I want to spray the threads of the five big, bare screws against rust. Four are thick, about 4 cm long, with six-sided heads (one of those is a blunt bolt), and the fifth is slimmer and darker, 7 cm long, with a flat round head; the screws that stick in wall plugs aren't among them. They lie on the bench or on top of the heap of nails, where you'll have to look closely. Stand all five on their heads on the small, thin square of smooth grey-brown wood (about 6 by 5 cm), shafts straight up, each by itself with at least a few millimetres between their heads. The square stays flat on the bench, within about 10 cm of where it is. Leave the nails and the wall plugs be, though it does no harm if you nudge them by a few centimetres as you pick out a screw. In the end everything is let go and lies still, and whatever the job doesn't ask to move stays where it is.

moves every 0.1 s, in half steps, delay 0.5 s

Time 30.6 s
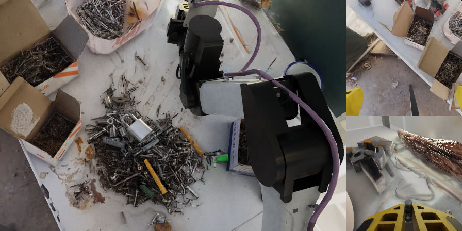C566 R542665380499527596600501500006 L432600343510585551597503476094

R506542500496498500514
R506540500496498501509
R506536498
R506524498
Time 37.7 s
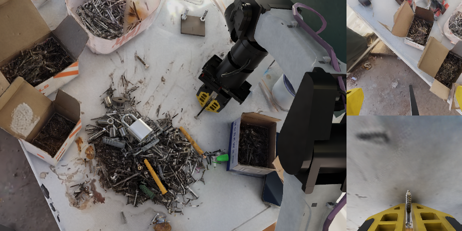C566 R554678327477593471579501439005 L432600343510585551597503476094

R493414559588466489500
R492418576595464486500
R495426590598466482500
R494430599600468480500
R495428612603470476500
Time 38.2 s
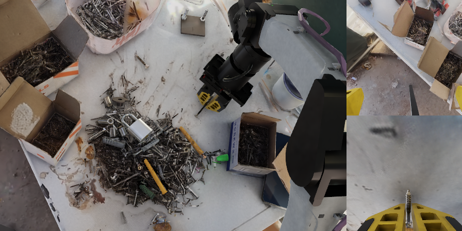C566 R554675327477596483580509441005 L432600343510585551597503476094

R492420621606472473500
R489414629609474472500
R489408634610478469500
R489406634611484466500
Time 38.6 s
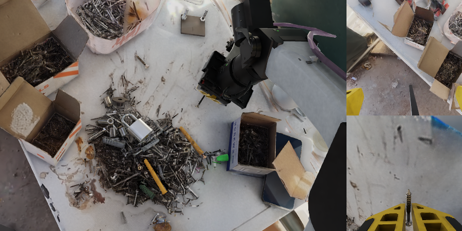C566 R552670332481597516589523461005 L432600343510585551597503476094

R491406633613488466500
R493424617605496467500
R498434598597500468500
R498432582582504474500
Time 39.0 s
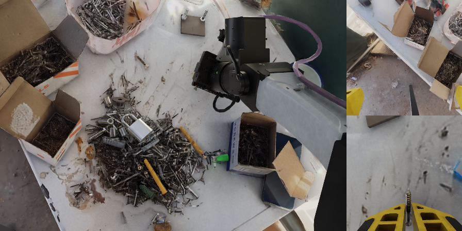C566 R551670343486586549596524484005 L432600343510585551597503476094

R501436568565506480500
R505440545547506488500
R504440531534506493500
R504440520524506495500
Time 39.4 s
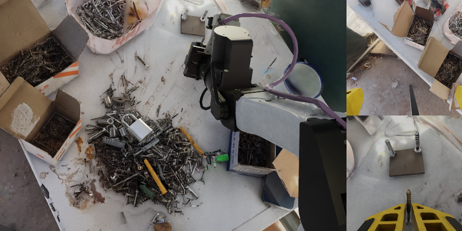C566 R549669356491563577599515500005 L432600343510585551597503476094

R502440516521504498500
R500442517519504499500
R500442515519504499500
R499448513517504500500
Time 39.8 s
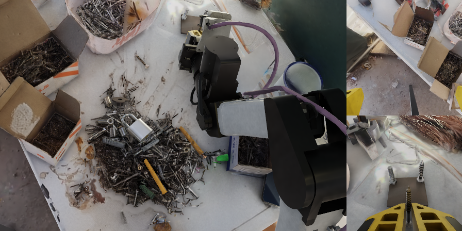C566 R548670366496540592600503503006 L432600343510585551597503476094

R498456512513502501500
R499464507509500501500
R498472505507500501500
R499478503
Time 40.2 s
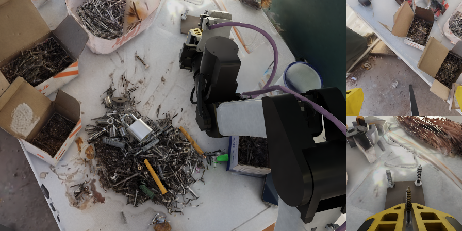C566 R549669367498537593600502502006 L432600343510585551597503476094

R499486503
R498496501
hold
hold
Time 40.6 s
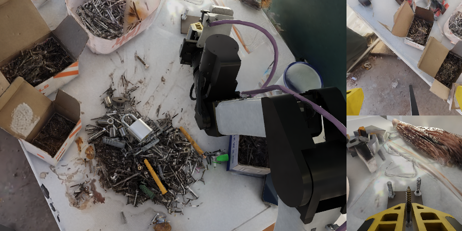C566 R549665368499533594600501501006 L432600343510585551597503476094

hold
R500506515502500499500
R498510533506500500500
R500516548508500499500
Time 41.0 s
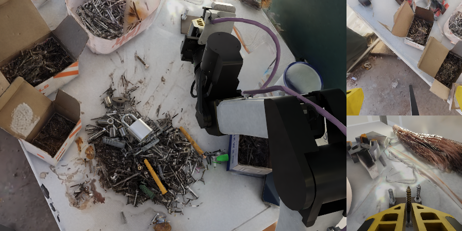C566 R549662369499531595600501501006 L432600343510585551597503476094

R503540551505500496500
R507564527
R506570510494498496500
R508562499492498497500
R508556499495498498500
R510552498493500499500
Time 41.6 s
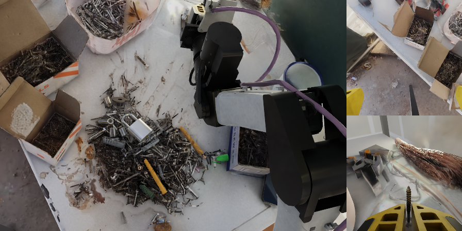C566 R547657375498523597600503501006 L432600343510585551597503476094

R510554498493500499500
R510554498493500499500
R508554499493500499500
R510556498493500499500
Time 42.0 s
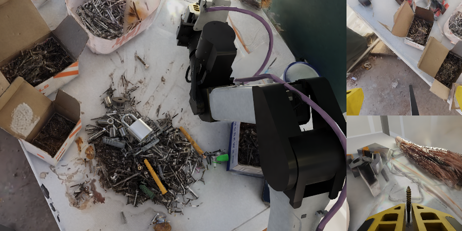C566 R547661377498522597600501501006 L432600343510585551597503476094

R510554498493500499500
R509552496493500499500
R509548496490500497500
R509546496490500497514
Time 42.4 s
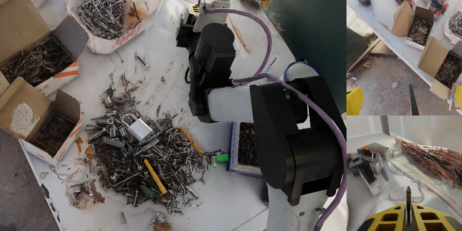C566 R547662377498522598600501501006 L432600343510585551597503476094

R509546496490500497509
R509546496490500497505
R507542497493500499500
R506532498493498499500
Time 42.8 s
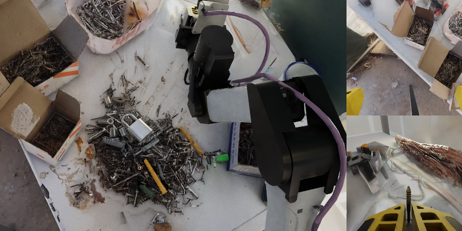C566 R547663377498521598600501501006 L432600343510585551597503476094

R502514499
hold
R496492489
R495486476
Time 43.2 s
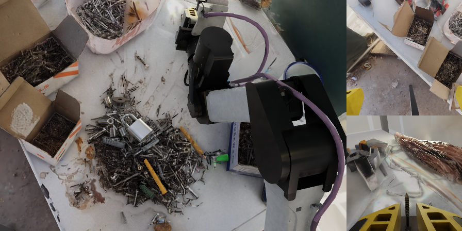C566 R547665377499522597600501501015 L432600343510585551597503476094

R489478457492494497500
R482462443486488493500
R465442445480478487500
R449438447472470483500
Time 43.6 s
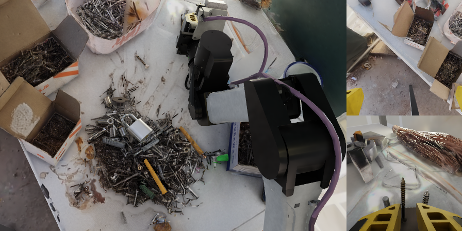C566 R548670377499525597600500501015 L432600343510585551597503476094

R430460442459458478500
R418492429447452474500
R411516423439446471505
R406518426437444471505
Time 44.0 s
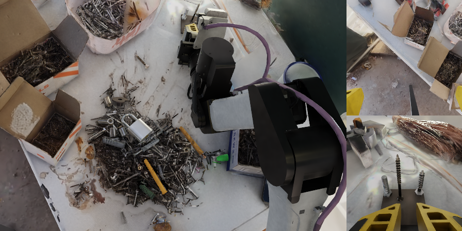C566 R549670371498532595600498503015 L432600343510585551597503476094

R410518426436444474505
R418516423435444477500
R433522423435448478500
R446532425434452481500
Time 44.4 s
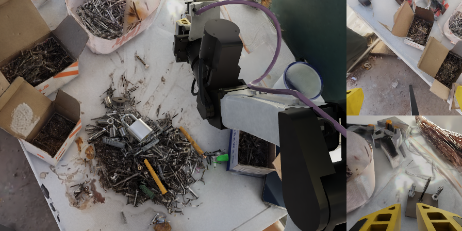C566 R539660365484546588597491522016 L432600343510585551597503476094

R466558430438462484500
R478580429440470485500
R490574431452480489500
R495548444467488492500
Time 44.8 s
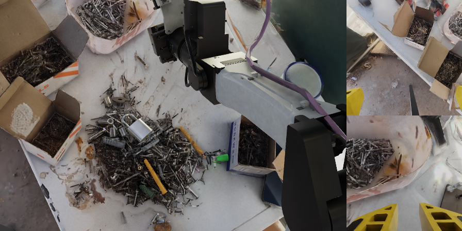C566 R525659360470568567586489550021 L432600343510585551597503476094

R494520459481492495500
R493506473488494498500
R491504478491494499500
R491504478492496501500
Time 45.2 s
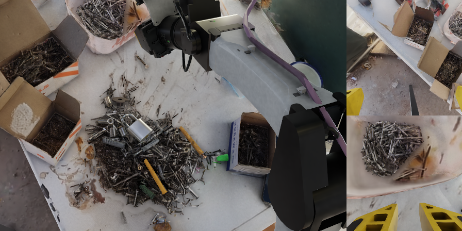C566 R520661358465581548577495564021 L432600343510585551597503476094

R491502482494496500500
R494500490
R498498494
hold
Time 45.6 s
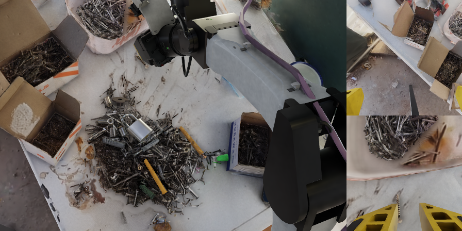C566 R520666353467586538574500567021 L432600343510585551597503476094

R501496502
R501496504
R501496504
R501496502
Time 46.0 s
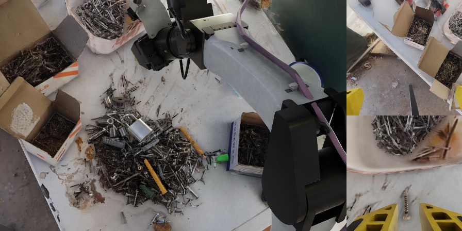C566 R519667350466588534573502568021 L432600343510585551597503476094

R501496504
R501496504
R501496502
R501496502
R501512502
R501530502
R501546502
R500564496
R503572492
R503572490495502498500
R503560492
R503548492
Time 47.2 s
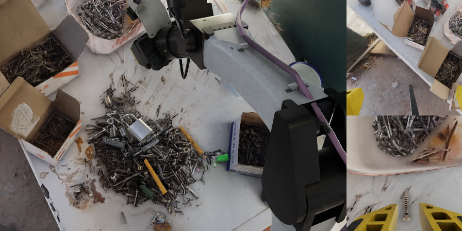C566 R519667351465587534573502569021 L432600343510585551597503476094

R503538492
R503538490
R504538490495502498500
R504538488492502497500
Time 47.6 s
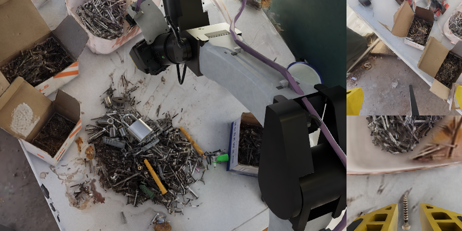C566 R519672351465587535573501569021 L432600343510585551597503476094

R506538487492502497495
R505538485492502497495
R506534487492502497491
R503520492495502498492
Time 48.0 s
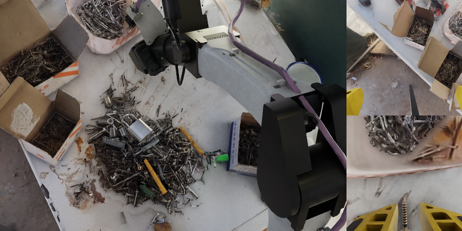C566 R518673352465586536573501569021 L432600343510585551597503476094

R501506497499502498493
R502504499500500500495
R501504497499500498495
R501502497499500498495
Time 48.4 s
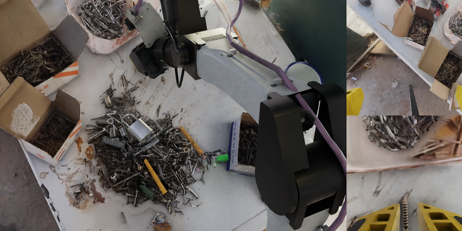C566 R518676351465587536573501569017 L432600343510585551597503476094

R501504497499500498495
R501502497499500498505
R503490497500500500500
R505476496503500501500
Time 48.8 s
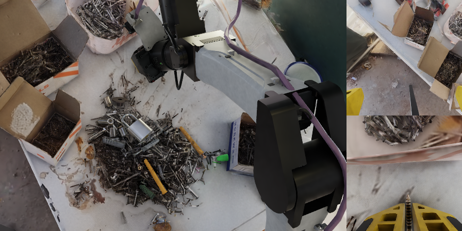C566 R519678351465587534573502568007 L432600343510585551597503476094

R524462490505500502500
R545448484507498501500
R569444479507498501500
R586442483509498501500
R580442490510496504500
R573446488510496504500
R568452486510494504500
R563458486509494505500
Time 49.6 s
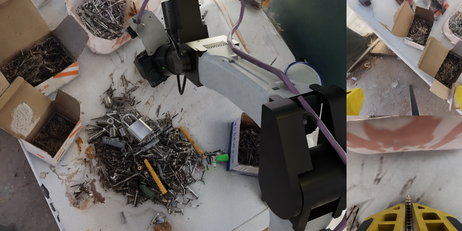C566 R522678347466588534573502568007 L432600343510585551597503476094

R558462490509494505500
R547466494510492504500
R536468494509490505500
R526468496510490504500
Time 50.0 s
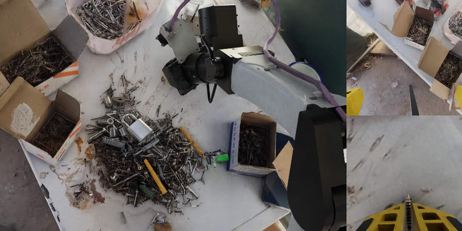C566 R535676344468588535575501566007 L432600343510585551597503476094

R517468504509492507500
R508472503509492505500
R505476507509492505500
R505482507507494506500
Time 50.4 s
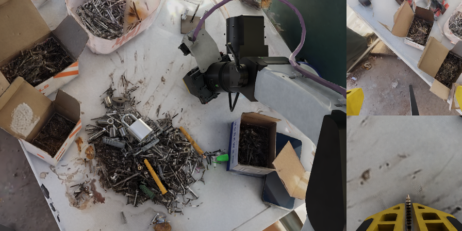C566 R547677340469589533576502566007 L432600343510585551597503476094

R507484506505494507500
R505490507504496505500
R502494506504496505500
R500494504504496505500
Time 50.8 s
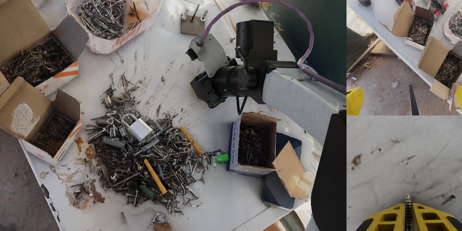C566 R550678339469589532574502567007 L432600343510585551597503476094

R500494504504496505500
R499494503504496505500
R499494503502496506500
R499494503502496506500
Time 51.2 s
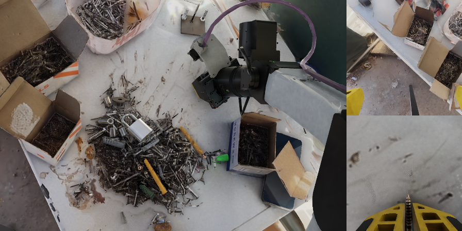C566 R551678339468589533574502567007 L432600343510585551597503476094

R501494502
R501494502
R499494503
R498496501
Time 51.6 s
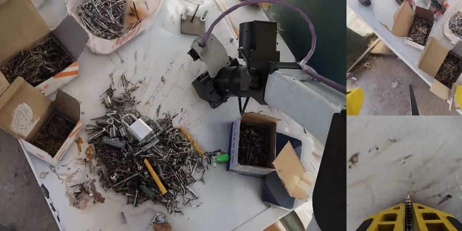C566 R551678340468589533574501568007 L432600343510585551597503476094

R498496501
hold
hold
hold
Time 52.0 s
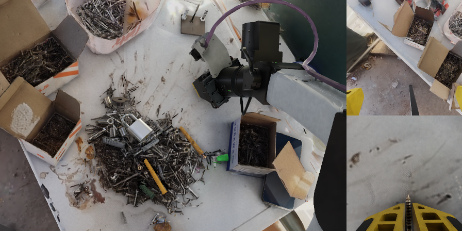C566 R551677340466588533573502569007 L432600343510585551597503476094

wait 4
R501498502502500499514
R501498502502500499514
R501498502502500499509
hold
hold
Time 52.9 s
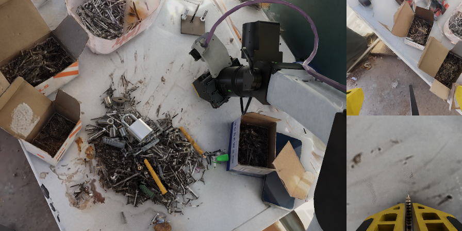C566 R551677340465588533572503569007 L432600343510585551597503476094

hold
R500484500504500499500
R500472500506500500500
R501450502505502496500
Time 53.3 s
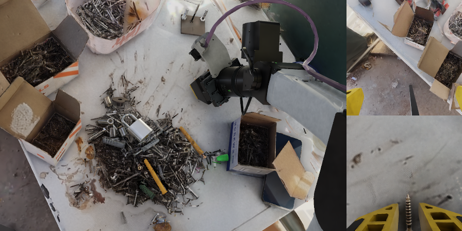C566 R551677340465588533572503569020 L432600343510585551597503476094

R501432504504504494500
R503432503492506486500
R502438506483508479500
R500450500466508468500
R504468488452510461500
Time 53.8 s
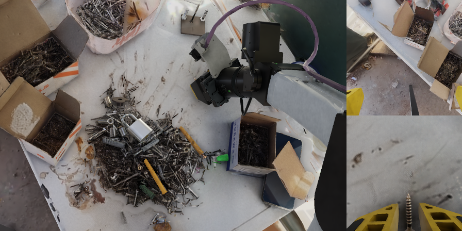C566 R551677340465587534572502569020 L432600343510585551597503476094

R509500475435510451500
R516528455421510443500
R524542441420508439500
R529540432424506438500
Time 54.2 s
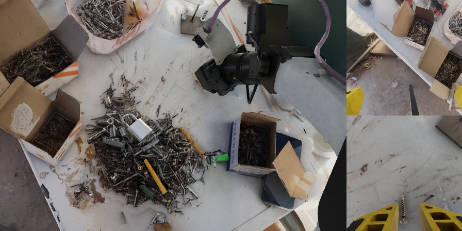C566 R550665343470589534573498568020 L432600343510585551597503476094

R533538431435504446500
R531536438447502454500
R531526442461502466500
R526514453471502477500
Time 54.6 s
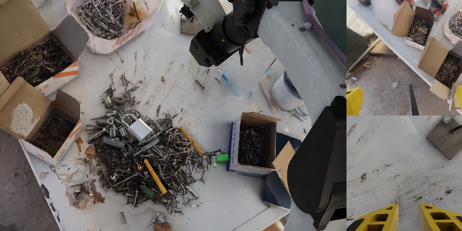C566 R547660349489598517574497567020 L432600343510585551597503476094

R520504464481502484500
R514500475487502488500
R512504480489500489500
R510506481490500491500
